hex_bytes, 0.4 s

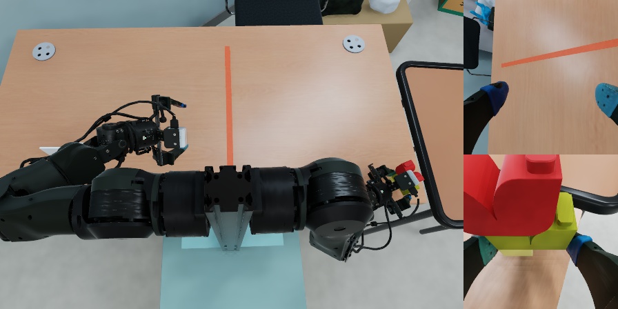R 499 863 242, 83 44 34, 38 1 -93, 64. L -123 680 343, 62 61 48, 0 62 -78, 91. Camera 912, 0 93 37, 100 0 0

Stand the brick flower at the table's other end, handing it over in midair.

7A182D8487C47DC831BE6800800800800800800047
